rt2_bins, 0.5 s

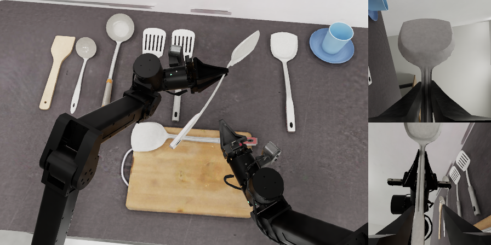R 356 -74 173, 88 48 3, 14 -19 -97, 38. L 487 -63 204, 17 -98 12, -16 10 98, 14. Camera 35 1 854, 43 2 -90, 9 -100 2

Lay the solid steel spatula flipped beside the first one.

0 120 137 131 143 123 127 144 128 128 128 128 128 128 255
